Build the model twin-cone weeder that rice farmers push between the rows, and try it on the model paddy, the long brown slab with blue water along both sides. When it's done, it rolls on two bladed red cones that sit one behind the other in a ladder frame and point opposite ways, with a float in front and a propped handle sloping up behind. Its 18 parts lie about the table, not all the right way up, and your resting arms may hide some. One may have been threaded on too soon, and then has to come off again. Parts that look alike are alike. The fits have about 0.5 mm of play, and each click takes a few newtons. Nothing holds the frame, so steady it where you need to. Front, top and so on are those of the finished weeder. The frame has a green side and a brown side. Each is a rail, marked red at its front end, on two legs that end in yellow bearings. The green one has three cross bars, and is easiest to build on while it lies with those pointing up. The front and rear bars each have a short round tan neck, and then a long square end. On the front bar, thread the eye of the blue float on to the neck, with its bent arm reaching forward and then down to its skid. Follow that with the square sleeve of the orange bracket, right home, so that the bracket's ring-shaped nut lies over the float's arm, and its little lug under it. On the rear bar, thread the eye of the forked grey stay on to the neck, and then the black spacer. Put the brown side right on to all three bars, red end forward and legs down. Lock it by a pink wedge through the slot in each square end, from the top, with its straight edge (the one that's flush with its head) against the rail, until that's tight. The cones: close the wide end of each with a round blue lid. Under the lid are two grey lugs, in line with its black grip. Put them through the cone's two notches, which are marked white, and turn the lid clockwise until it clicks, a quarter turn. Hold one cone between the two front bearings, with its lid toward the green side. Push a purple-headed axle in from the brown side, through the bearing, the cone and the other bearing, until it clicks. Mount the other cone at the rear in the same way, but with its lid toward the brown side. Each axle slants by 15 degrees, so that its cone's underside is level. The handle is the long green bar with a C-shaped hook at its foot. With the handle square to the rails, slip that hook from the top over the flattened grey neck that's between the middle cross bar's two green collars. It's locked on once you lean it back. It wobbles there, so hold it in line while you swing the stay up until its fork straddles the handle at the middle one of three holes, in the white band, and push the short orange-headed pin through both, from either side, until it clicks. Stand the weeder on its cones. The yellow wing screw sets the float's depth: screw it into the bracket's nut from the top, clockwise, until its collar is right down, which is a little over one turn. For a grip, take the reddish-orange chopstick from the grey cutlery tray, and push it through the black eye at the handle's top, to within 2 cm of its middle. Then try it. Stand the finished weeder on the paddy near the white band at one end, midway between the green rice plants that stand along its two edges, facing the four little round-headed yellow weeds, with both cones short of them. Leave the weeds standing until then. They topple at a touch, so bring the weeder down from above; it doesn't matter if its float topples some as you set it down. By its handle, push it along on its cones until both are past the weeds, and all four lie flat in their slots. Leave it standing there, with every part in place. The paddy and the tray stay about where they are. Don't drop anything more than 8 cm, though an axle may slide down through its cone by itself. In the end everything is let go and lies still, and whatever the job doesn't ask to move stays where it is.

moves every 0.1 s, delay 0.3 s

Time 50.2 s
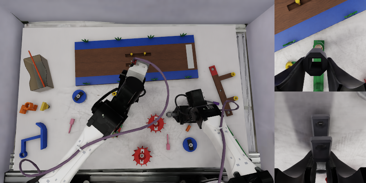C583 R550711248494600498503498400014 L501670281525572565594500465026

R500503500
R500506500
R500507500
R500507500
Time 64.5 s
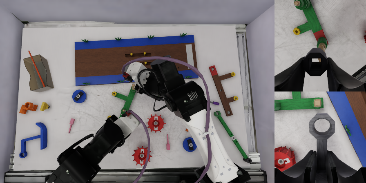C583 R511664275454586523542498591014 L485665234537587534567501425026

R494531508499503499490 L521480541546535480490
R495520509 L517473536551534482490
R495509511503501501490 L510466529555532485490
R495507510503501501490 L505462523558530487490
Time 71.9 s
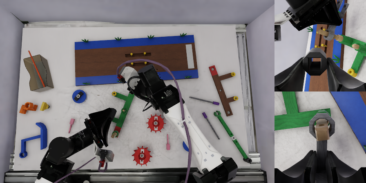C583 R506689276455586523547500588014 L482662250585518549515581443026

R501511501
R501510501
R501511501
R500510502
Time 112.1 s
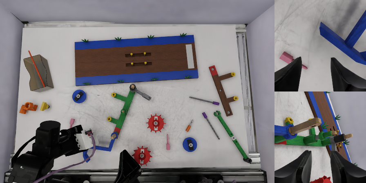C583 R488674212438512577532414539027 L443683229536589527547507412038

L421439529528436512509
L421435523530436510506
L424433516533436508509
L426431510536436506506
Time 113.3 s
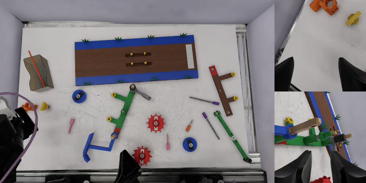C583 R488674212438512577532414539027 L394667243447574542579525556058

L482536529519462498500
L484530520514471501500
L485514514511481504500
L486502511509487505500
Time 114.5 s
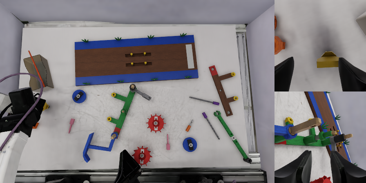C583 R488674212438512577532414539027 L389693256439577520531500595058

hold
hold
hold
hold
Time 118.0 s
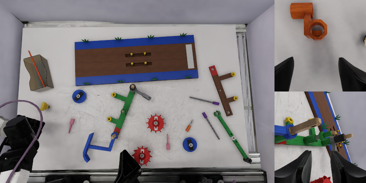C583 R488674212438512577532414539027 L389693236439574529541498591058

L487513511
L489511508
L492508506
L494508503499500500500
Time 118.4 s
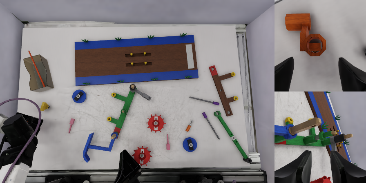C583 R488674212438512577532414539027 L384698238439574529541497591058

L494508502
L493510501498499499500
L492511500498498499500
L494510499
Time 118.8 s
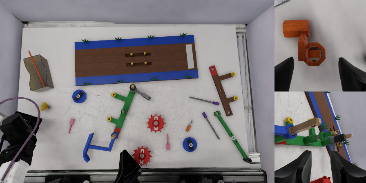C583 R488674212438512577532414539027 L383699239439573530541497591058

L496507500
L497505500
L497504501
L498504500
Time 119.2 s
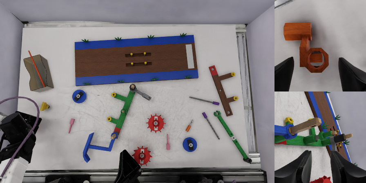C583 R488674212438512577532414539027 L381702239439574528540498592058

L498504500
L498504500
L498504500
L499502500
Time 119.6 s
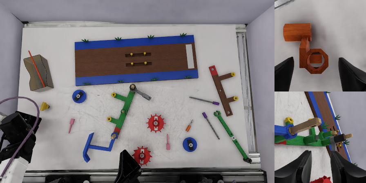C583 R488674212438512577532414539027 L381702239439574528540498592058

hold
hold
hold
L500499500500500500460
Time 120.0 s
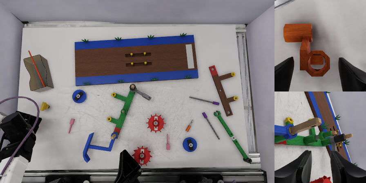C583 R488674212438512577532414539027 L380703239439575527540499592058

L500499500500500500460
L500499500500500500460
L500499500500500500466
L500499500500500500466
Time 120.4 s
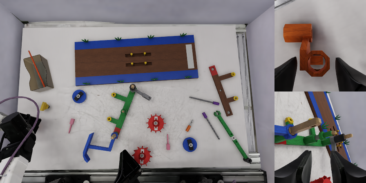C583 R488674212438512577532414539027 L380703239439575527540499592035

L500499500500500500465
L501489497498500500490
L502479493496500499490
L501469497498500500490
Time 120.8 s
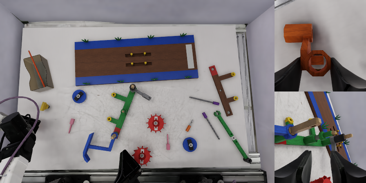C583 R488674212438512577532414539027 L381703239439575527540499592035

L499461502502500501490
L498467504503500501490
L499479502
L500489500
L500492499
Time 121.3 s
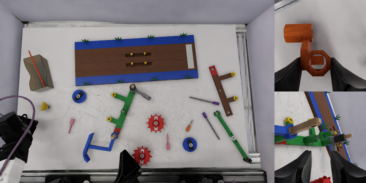C583 R488674212438512577532414539027 L380696239439575527540499592035

L500491501
L499491502
L499491503
L499492503
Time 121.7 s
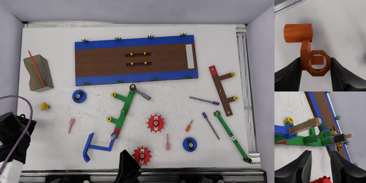C583 R488674212438512577532414539027 L381695238440576526540500592035

L500495501
L500497500
hold
hold
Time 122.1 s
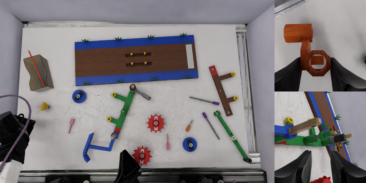C583 R488674212438512577532414539027 L380693239440575527540499592035

hold
hold
R502514514485499499500 L514491502490516508490
R505528527471497499500 L529481503480532517490
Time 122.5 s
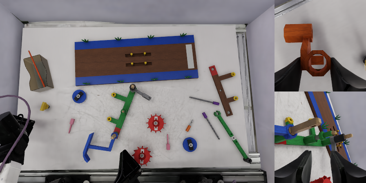C583 R488674212438512577532414539027 L380692239439575527540499592035

R516529537459501502500 L542470506475544523490
R524520538453505507500 L546462508475548527490
R532513521449509511500 L541459503476546530490
R540513509446511512500 L538460499477544532490
R550511494443516514500 L538460495477544535490
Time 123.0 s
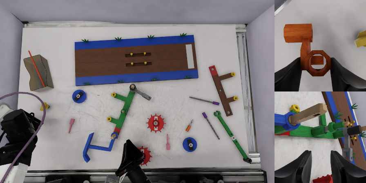C583 R493681225442533574534427559027 L393686243442572538569519570035

R556507484442520515500 L538458494479544536490
R548497475443524517500 L538455492481543538490
R537488469444527518500 L537453491483542539490
R511476472445530519506 L539455489485543540490
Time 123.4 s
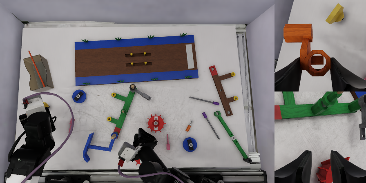C583 R508683233448559562553466577027 L409675245446565553583550525035

R492469477445533519506 L541457488487543540490
R477466485445536516509 L544467488487544537490
R473471488444538513505 L547476491488545535490
R474473490441542510508 L552493494486546530490
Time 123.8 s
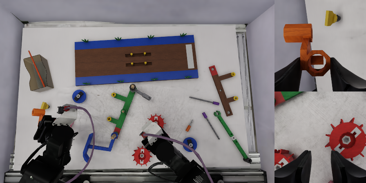C583 R516675231451575545576512563032 L425662243456557570564574480035

R474471493439547508506 L558508496484548526490
R475473499443546507509 L564519494482551523490
R476478503447544506506 L570527491482553522490
R482490501454537504505 L574531485483555521490
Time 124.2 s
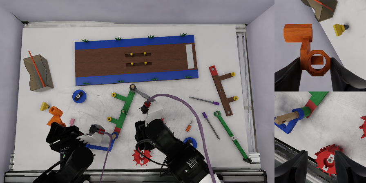C583 R505665233454586522588543518041 L440657241476556579525582449035

R486497501459532502500 L577535481485556521490
R490506500467525501500 L573537475488554519490
R493510501472521499500 L569538471490552518490
R497507499481514499500 L554534473492542514490
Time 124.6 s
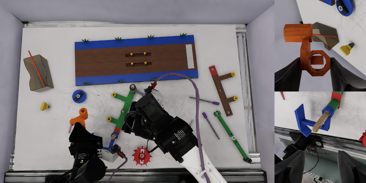C583 R497661238454589503583545467047 L459661237505567574480573435035

R499500498487509500500 L543528476494533511490
R501496496492505501500 L527522485496520507490
R502494496494503501500 L517518490497512504490
R502494496495502500500 L510516495498506503490
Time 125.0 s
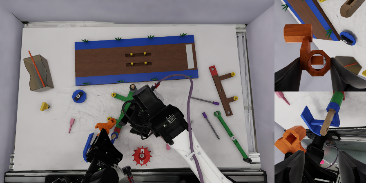C583 R494665239455589494577535447047 L475668230524575561444562446035

R503495496496501500500 L507516496498504502490
R502496497496501500500 L506516496498503502490
R502499497497500500500 L506516496498503502490
R501501498 L505513497498502502490
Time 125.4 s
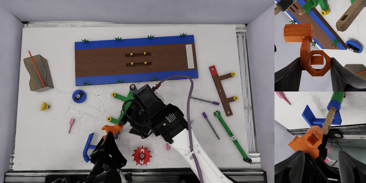C583 R494664238455589493576534444047 L478668228528576559438561450035

L504507498
L503502500
hold
hold
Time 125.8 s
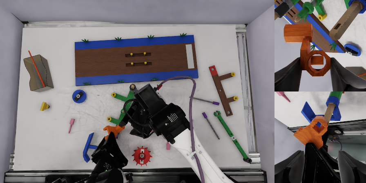C583 R495663237455589490575532443047 L479672228527578556436558450035

hold
hold
R493508502
R488515503502501501500
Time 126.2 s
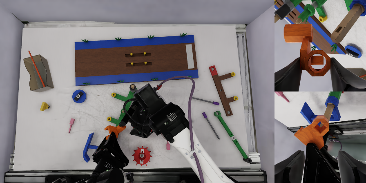C583 R495664238455589490576532443047 L480672228528578557436559450035

R484521504503501501500
R484524504
R486519501
R488517499
R492518497
R495519495500500497500
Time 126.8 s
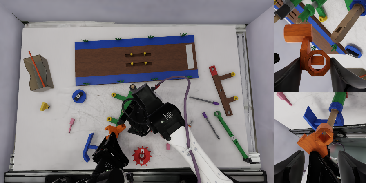C583 R492668239453588492574534442047 L480672228528578557436559450035

R496516494
R496514495500499498500
R496516494
R497515494499499497500
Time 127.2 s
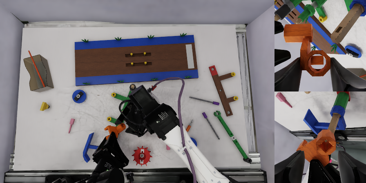C583 R490671238453588492574534442047 L480672228528578557436559450035

R497513494
R497511495
R498510496
R499509497
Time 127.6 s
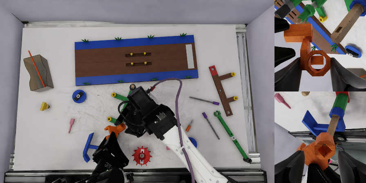C583 R489673238454588491575533442047 L480672228528578557436559450035

R499509497
R499509497
R499509497
R500507497
R500504499
hold
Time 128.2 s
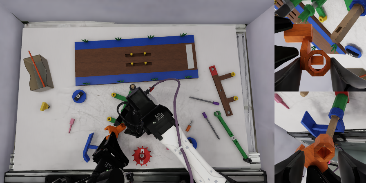C583 R489674237454588490575533443047 L480672228528578557436559450035

hold
hold
R500499500500500500460
R500499500500500500460
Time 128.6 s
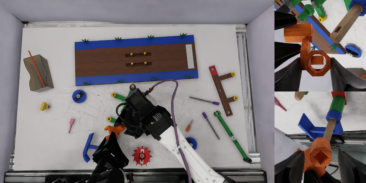C583 R489675237456589491576532443047 L480672228528578556436559450035

R500499500500500500463
R500499500500500500475
R500499500500500500475
R500499500500500500475
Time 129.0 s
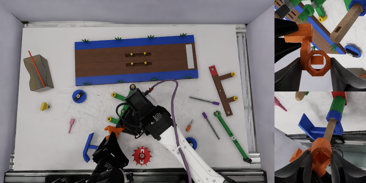C583 R489675237456589491576532443026 L480672228528578556436559450035

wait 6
L500500500500500500514
L500500500500500500514
L500500500500500500514
hold
hold
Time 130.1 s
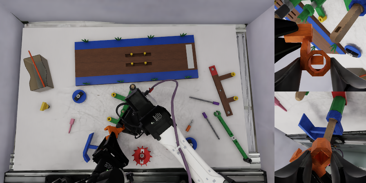C583 R489675237456589491576532443026 L480672228528578556436559450041

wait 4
L491490490500499502500
L481480480499498503500
L483471477500499501500
L488462479501499497500
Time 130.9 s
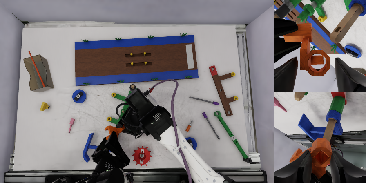C583 R489675237456589491576531443026 L479673227527578556436558450048

R501500502 L491470488501498496500
R501500502 L493482495501498498500
L494491499
L496493500
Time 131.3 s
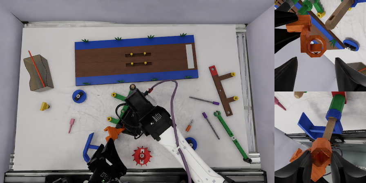C583 R489675236456589490576531443026 L477665221528578556434558452048

L497492500501498498500
L498491501501498497500
L499491501501498497500
L500492501501499497500
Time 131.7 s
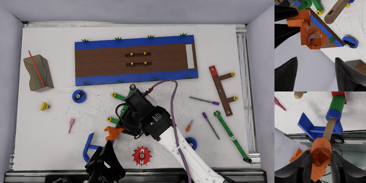C583 R489675236456589490576531443026 L476665220526579555434557451048

L500494501
hold
hold
hold
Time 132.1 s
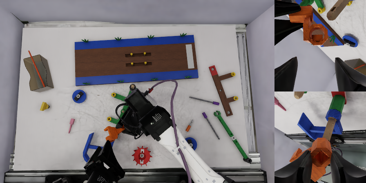C583 R489675236456589490576531443026 L476663220528578556436559451048

hold
L488498500491483488500
L476496500482467475500
L468492500476455466500
L465489499475451462500
L469489493475452461500
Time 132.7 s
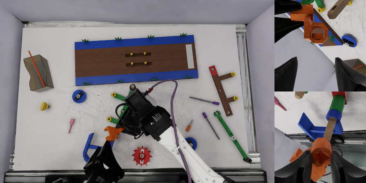C583 R489675236456589490576532443026 L474662221527578556445561442048

L473491489474453461500
R502490497511488492490 L477491485474454460500
R504480494522476483490 L480489483475454459500
R499468494533467480490 L486486482476458458500
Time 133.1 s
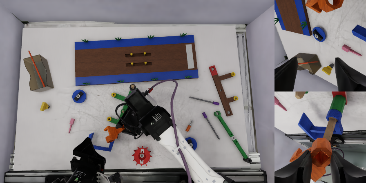C583 R489675236456589490576532443026 L462655223528577557505558419048

R495464489537462479490 L491484481477460458500
R500477486536462476490 L498488481478470460500
R505488490535464474490 L504492481480479463500
R504503495536467474490 L510501484481490464500
